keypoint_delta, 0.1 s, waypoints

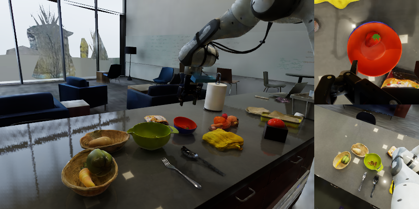R 188 275 990, -3 100 0, -88 -3 -48, 87. Camera 446, 1 27 96, 100 -5 0

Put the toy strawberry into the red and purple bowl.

R505494490513497501505503497
